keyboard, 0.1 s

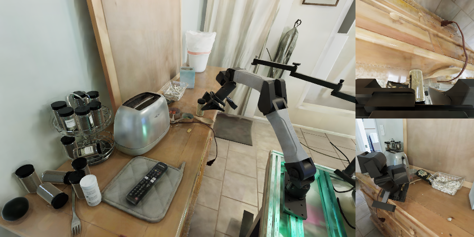R 152 453 852, -58 81 -6, 8 -2 -100, 74. Camera 511, 2 54 84, 100 -4 0

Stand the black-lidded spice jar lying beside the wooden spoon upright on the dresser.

> d11 r10 i1
